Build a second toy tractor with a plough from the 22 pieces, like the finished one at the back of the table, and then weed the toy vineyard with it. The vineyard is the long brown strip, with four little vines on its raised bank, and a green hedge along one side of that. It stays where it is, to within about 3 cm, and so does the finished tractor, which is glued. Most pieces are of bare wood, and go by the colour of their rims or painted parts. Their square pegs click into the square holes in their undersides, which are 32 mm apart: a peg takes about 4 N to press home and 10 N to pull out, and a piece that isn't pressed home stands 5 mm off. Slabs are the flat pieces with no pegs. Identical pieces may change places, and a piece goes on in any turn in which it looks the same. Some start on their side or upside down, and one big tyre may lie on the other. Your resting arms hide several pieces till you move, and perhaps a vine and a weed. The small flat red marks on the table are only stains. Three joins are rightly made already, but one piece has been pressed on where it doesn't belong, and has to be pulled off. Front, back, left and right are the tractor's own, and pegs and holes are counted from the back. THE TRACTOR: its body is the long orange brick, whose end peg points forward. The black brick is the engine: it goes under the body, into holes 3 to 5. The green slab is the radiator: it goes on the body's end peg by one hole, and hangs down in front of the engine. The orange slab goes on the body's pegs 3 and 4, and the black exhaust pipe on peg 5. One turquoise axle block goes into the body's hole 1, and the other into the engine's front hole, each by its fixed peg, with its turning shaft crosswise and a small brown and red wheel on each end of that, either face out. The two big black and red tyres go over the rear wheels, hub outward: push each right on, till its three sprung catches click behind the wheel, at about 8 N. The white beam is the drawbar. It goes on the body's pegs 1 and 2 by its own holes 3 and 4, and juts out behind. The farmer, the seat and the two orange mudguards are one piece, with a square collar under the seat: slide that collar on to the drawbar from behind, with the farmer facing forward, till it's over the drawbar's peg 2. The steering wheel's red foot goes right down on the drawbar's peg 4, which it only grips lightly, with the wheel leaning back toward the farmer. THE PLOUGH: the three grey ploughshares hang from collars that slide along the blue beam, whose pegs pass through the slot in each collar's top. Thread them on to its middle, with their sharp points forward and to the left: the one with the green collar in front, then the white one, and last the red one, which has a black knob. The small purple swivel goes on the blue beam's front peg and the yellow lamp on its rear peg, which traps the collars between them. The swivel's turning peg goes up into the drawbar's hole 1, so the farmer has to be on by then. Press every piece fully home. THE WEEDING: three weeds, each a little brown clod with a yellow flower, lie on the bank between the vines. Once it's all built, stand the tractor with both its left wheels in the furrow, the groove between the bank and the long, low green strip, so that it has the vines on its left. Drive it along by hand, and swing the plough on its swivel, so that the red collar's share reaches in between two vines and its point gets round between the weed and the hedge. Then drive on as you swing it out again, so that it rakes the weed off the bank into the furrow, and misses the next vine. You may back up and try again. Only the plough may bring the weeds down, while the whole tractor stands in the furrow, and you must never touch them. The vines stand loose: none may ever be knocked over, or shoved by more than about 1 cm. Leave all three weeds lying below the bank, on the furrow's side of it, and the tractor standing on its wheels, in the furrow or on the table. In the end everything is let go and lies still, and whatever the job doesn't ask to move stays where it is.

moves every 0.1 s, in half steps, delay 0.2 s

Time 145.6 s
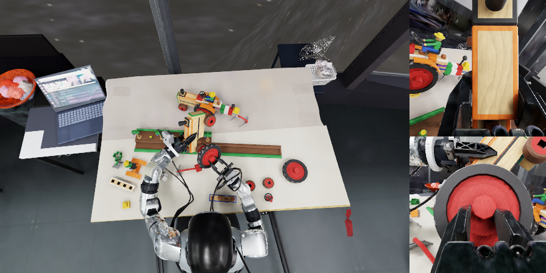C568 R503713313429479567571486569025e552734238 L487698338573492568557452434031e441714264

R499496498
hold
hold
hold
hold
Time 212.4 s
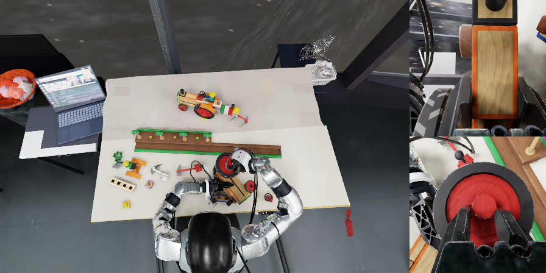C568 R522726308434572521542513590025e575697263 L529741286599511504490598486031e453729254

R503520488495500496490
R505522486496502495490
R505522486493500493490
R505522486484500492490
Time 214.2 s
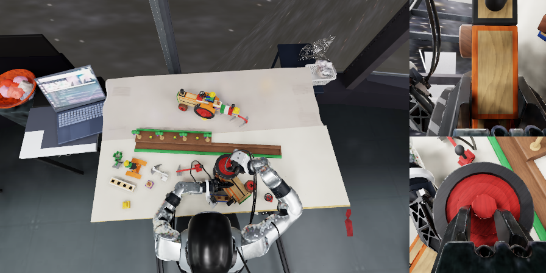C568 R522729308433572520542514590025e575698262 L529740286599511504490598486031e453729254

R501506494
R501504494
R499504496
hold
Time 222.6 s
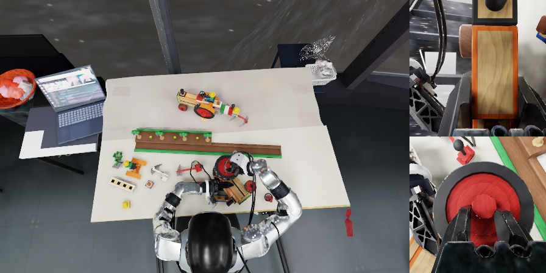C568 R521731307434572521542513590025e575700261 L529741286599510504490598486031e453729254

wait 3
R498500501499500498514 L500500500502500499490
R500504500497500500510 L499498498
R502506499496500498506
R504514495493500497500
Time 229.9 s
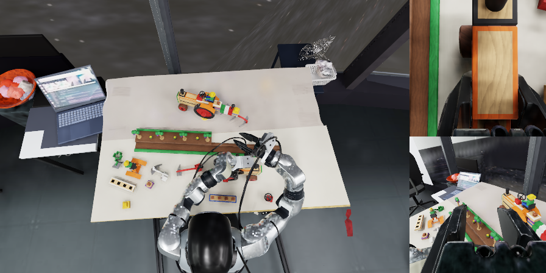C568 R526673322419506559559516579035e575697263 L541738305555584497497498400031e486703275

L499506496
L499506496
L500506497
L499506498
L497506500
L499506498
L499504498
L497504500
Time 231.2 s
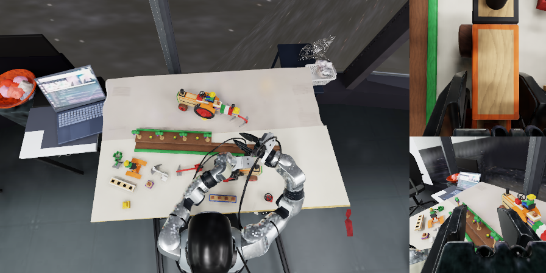C568 R526673322419506559559516579035e575697263 L542738305555583496496498400046e486703275

L495458504
L494424502
L488404504
L474424522500498490507
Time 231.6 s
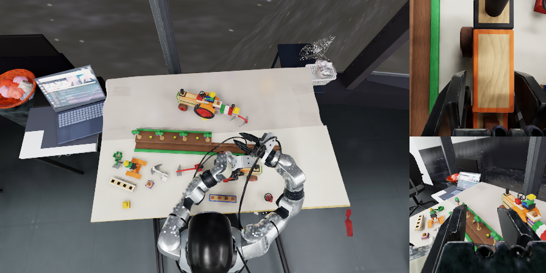C568 R526673322419506559559516579035e575697263 L541734305555584496496498400046e486701276

L461454541499494481507e451478521
L467476539499496481500e453490517
L464486531499498481500
L455494533501496482500
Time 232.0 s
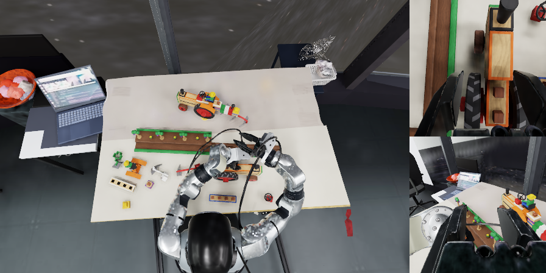C568 R526673322419506559559516579035e575697263 L535723311560580499500499400053e481696279

L442494542502492479500
L442494540503492480500
L439494535504492482500
L441496531504492485500
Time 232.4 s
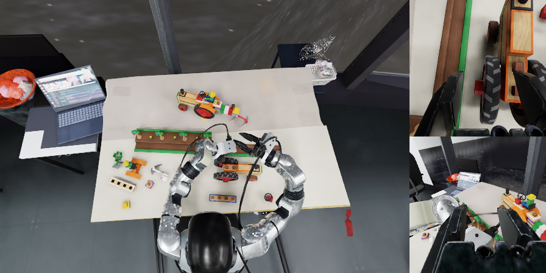C568 R526673322419506559559516579035e575697263 L526724317567574501505497400053e472698280

L439498525506492488500e444506494
L436500521507492490500e441506491
L435504520507492490500
L439506512507494493500
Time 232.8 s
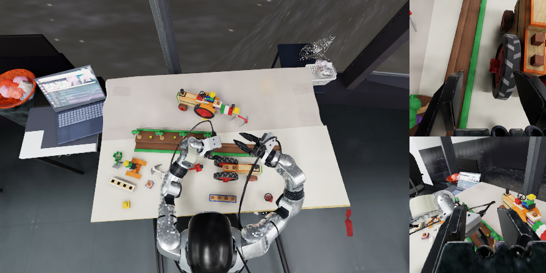C568 R526673322419506559559516579035e575697263 L513725323572569508512499401053e462701279

L431504513508492494500
L428502513509490496500
L454496508508494494500
L452496505508494497500
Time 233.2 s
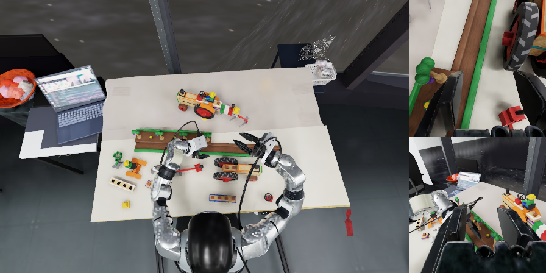C568 R526673322419506559559516579035e575697263 L500729326573567514519501402053e453704276

L440500502510492500500
L422506502511490502500e447498472
L452498502509496499500e463492480
L452498498508496501500
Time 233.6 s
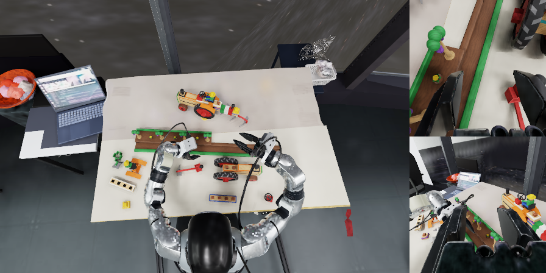C568 R526673322419506559559516579035e575697263 L489732326571567521524504403053e446706272

L445506493506496505500
L423508492509492509500
L450496496508496504500
L448496493509496506500
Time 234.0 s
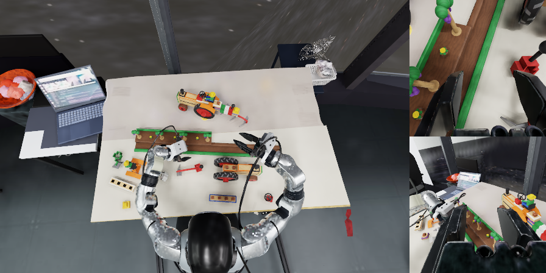C568 R526673322419506559559516579035e575697263 L477734325568569526528508404053e439706267

L439498487510494510500
L422502485509492513500
L450494492509496509500
L449492490508498511500
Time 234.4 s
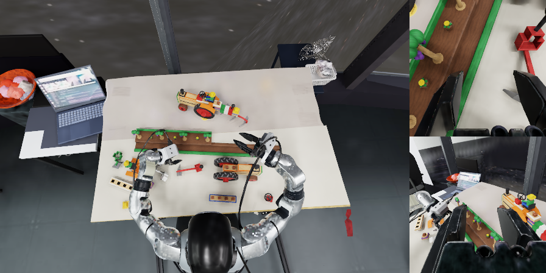C568 R526673322419506559559516579035e575697263 L466737323562572530530513405053e434706262

L435496483509498516500
L420500474508496521500
L447496484508498514500e476478470
L447492484509500519500
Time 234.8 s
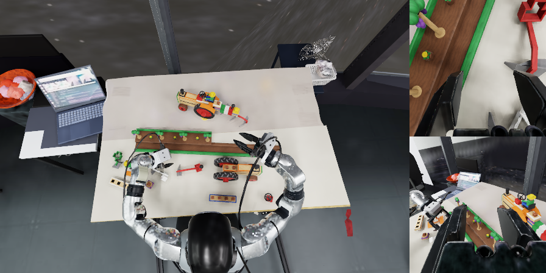C568 R526673322419506559559516579035e575697263 L456738319556577533530518406053e430704257

L440496475505502521500
L430500469504502526500
L429498467504504529500
L427492467505506534500
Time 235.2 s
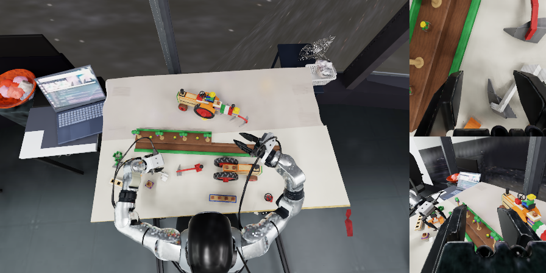C568 R526673322419506559559516579035e575697263 L445740314545583534527524407053e425700251

L441490473504506529500
L443490472502508530500
L437492467501510536500
L429494463498514541500
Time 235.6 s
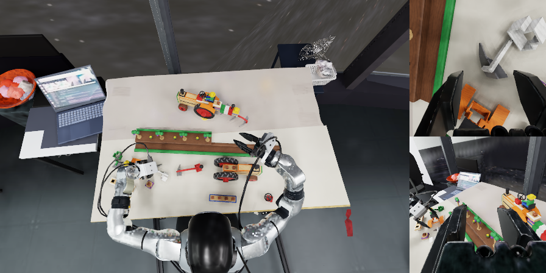C568 R526673322419506559559516579035e575697263 L434741307531590532518527406053e422695245

L434492467498516541500
L438494469495518541500
L437498464491518541500
L441502466489518540500
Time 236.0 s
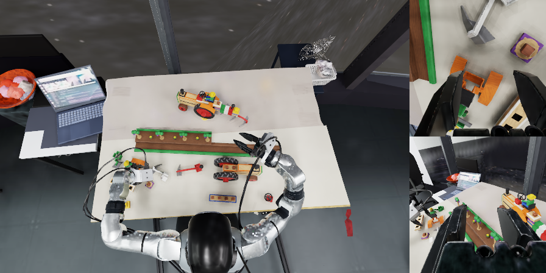C568 R526673322419506559559516579035e575697263 L423741301512595528503528404053e421690241

L440504465487518539500
L443506470487518537500
L447504474489518533500
L454504477490514527500
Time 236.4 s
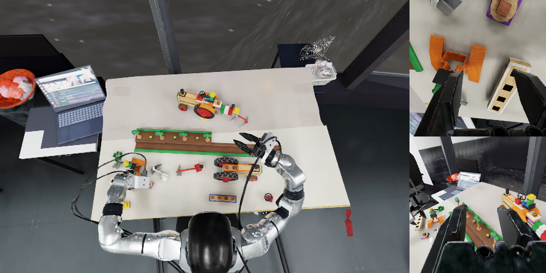C568 R526673322419506559559516579035e575697263 L415743294494598520485519403053e421686239

L459502481491510521500
L465502486493506517500
L466500487495504516500
L470500490495502514500
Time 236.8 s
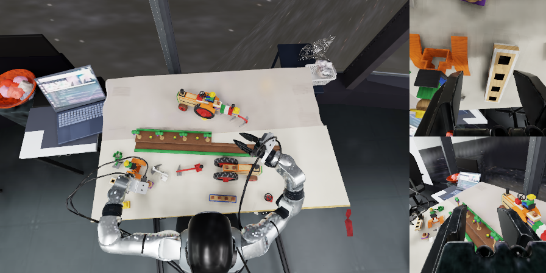C568 R526673322419506559559516579035e575697263 L410745290483597515472510404053e421685239

L473500490495502514500
L472500488495502514500
L473500490497502512500
L478498494497502510500
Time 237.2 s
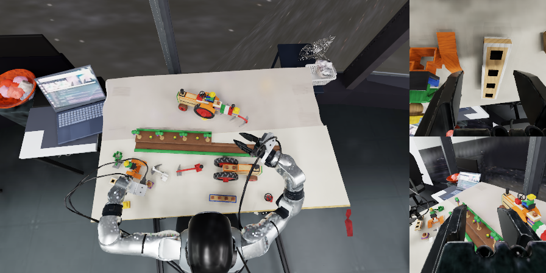C568 R526673322419506559559516579035e575697263 L407746289477597512468505405053e421686239

L482494496499498506500
L483494497
L484492499
L484490499
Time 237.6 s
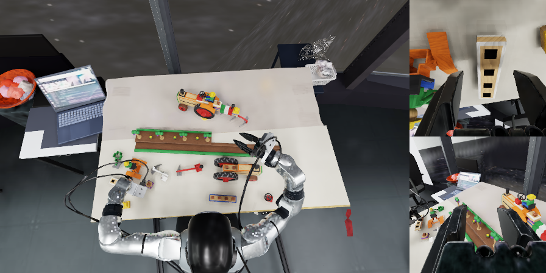C568 R526673322419506559559516579035e575697263 L406747288475596511465502406053e421686239

L487492499
L490492500
L493494500
L494496499
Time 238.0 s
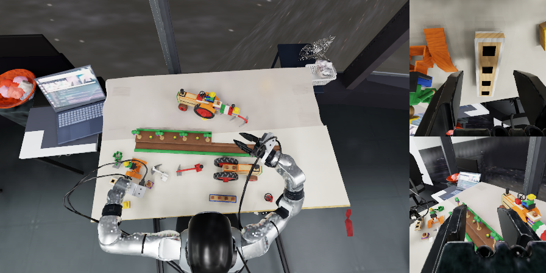C568 R526673322419506559559516579035e575697263 L405747288474596511466502406053e421686239

L496498501
hold
hold
hold
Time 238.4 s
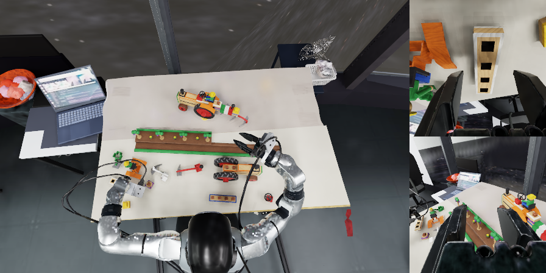C568 R526673322419506559559516579035e575697263 L403746288473596511467502406053e421686238

hold
Le497528492
Le498558487
L497492502e499570486
L490480510506500505500
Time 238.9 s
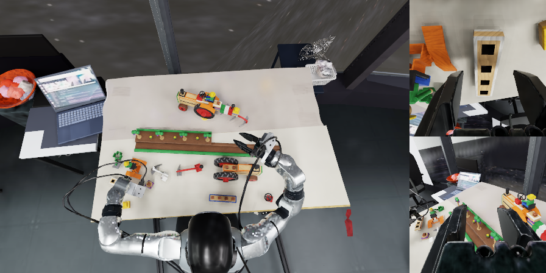C568 R526673322419506559559516579035e575697263 L404748287475596510467501406053e421688238

L492494496
L494510482493498500500
L499516481492498499500
L498512487
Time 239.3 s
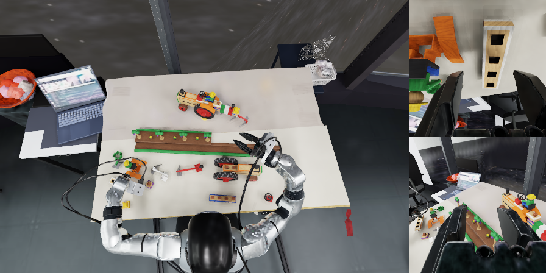C568 R526673322419506559559516579035e575697263 L404744290473595514466504406053e421694237

L497506492
L499504496
hold
hold
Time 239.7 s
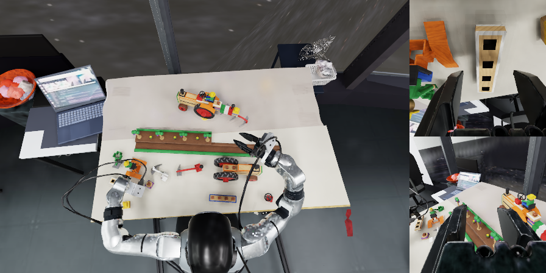C568 R526673322419506559559516579035e575697263 L404746288473596512466502406053e421695237

hold
hold
L495516504
L491528504
L488534504
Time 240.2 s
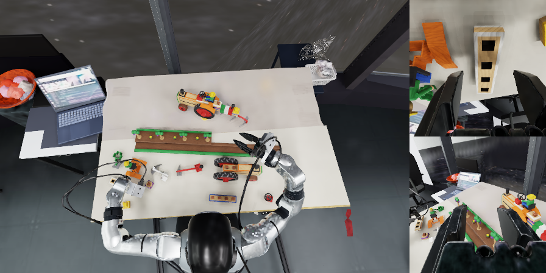C568 R526673322419506559559516579035e575697263 L403746288473596511467502406053e421696237

L488530501
L493518500
L494514499
L497514502
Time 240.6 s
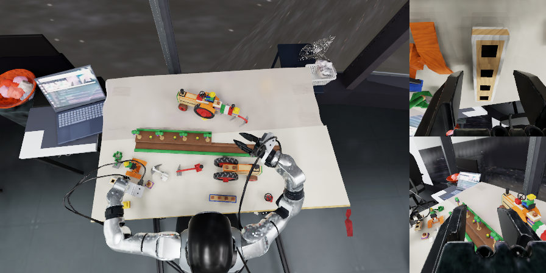C568 R526673322419506559559516579035e575697263 L401751288473596511468501405053e422699238

L495516504501500502500
L495516504
L495516504
L495512504
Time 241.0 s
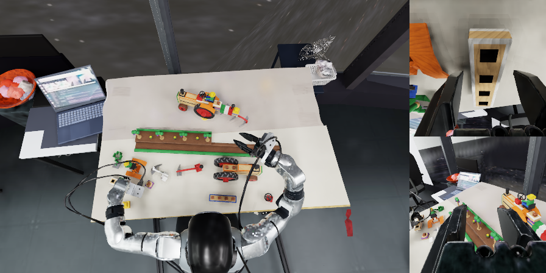C568 R526673322419506559559516579035e575697263 L400754288473596511468501405053e422700239

L497508502498500501464
L500504500498500501464
L501502502500500500478
L501500502500500500487
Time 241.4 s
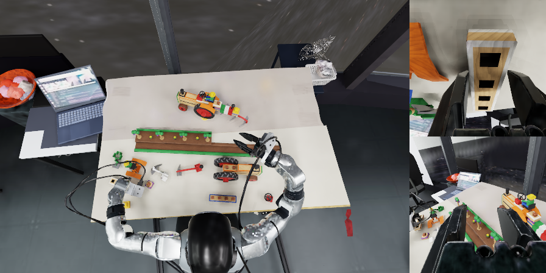C568 R526673322419506559559516579035e575697263 L400756289472595511468501405035e422701239

L501500502500500500487
L503502500500500500487
hold
hold
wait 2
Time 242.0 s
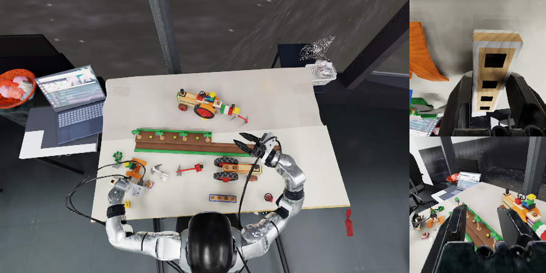C568 R526673322419506559559516579035e575697263 L400756289472595510469501405031e422701239

L502480499
L502460499
R498506497500498500519 L525444507503504488490
R496514495500498500519 L546440516508506477490
R495514494502496499510 L555448517508506474490
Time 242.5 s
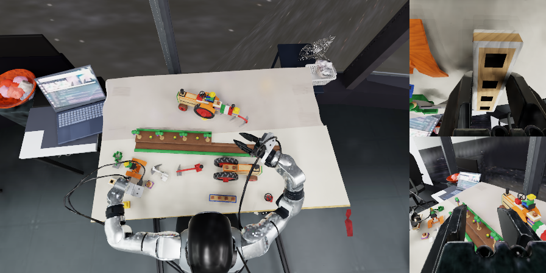C568 R526673322419506558559516579039e575697263 L400752288472595510468500405031e422699239

R494510492 L559450514508506474490
R494510492502496499500 L567450511507508473490e495460494
R494514492 L570450511506510471490e496452495
R494514492503496500500 L577456508504512468490
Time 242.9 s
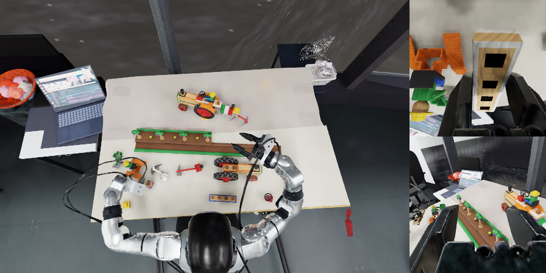C568 R525676321418507557557517580053e575699262 L409744290486598514465508407031e421695238

R495516489504494499500 L586466502501512464490
R496510491504496499500 L567470501502510472490
R496510491504496499500 L566468499502510472490e502468499
R495512489503494500500 L572468497500510470490e502464499
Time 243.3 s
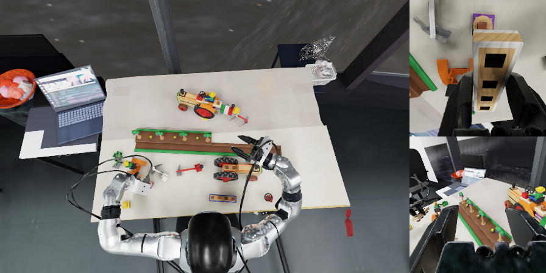C568 R524680320417507555555517582053e575701261 L422737291504599515460516410031e421689237

R496512491 L567476493499510471490
R495512489502496499500 L574480493497508465490
R495516486502494499500 L575476490496508464490
R496512488 L560480491496508471490e501486502
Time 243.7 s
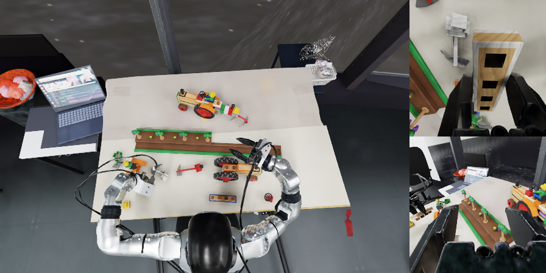C568 R523683318415507552553517583053e576703259 L433733290521597514458522412031e421685237

R496514488504494499500 L565480490496506468490e501488502
R495516484504494499500 L572480487495506462490
R496512488 L559486489495504469490
R497512485503494500500 L556484492494502467490
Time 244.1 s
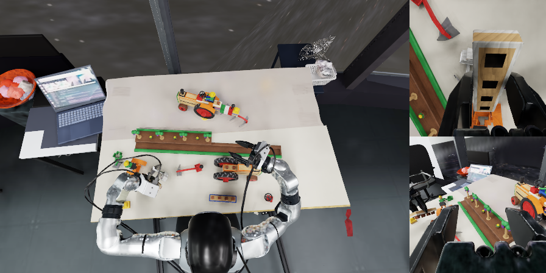C568 R523686316413507550550517585053e576705258 L444730288539592509458527413031e421684237

R495516484503494500500 L562484490492502461490
R496522481502492499500 L575480490489500454490
R495520479504492499500 L575480490489500454490e500512507
R495522476504492499500 L571480493487498455490e500512507
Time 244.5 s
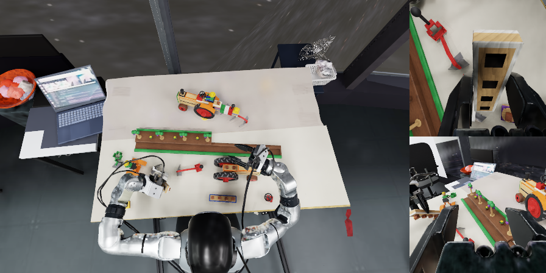C568 R522690314412507547547517586053e576708255 L455728285558582504463531412031e421687238

R494524475503490500500 L569482492484496455490
R496522474503490500500 L568482495483494453490
R497522475502490499500 L565482497484492455490
R497524472503490498500 L563480501483492456490
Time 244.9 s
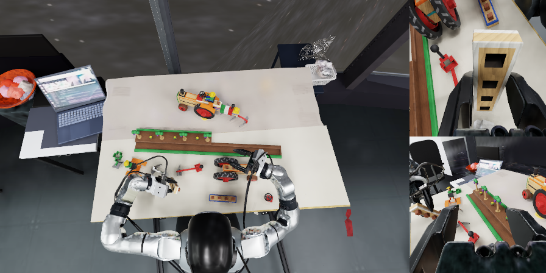C568 R521695310410507542543517589053e576711251 L468726284577564499472532409031e421691239

R496524471504488499500 L561478503481492457490
R495526469503488500500 L562478504479492458490
R495528466502488499500 L561478505478494459490
R493530463502488499500 L561476505478496459490
